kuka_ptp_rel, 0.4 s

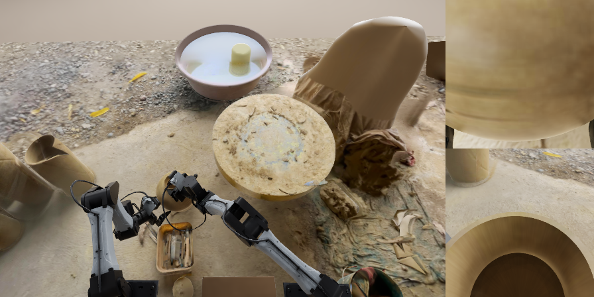R joints 49 180 127 28 -10 -5, 435 233 -148, 46 78 -42, 86 -51 0, 73. L joints 19 178 61 66 51 44, 364 297 -256, 63 -61 -49, -70 -72 0, 98. Camera 28 -9 892, 50 1 -87, 2 -100 0

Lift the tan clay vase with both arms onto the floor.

R: PTP_REL {A1 0.15, A2 0.57, A3 -0.40, A4 -0.81, A5 -0.63, A6 0.57}
R: GRIP(32.2)
L: PTP_REL {A1 0.06, A2 0.63, A3 -0.81, A4 -2.56, A5 -1.06, A6 0.92}
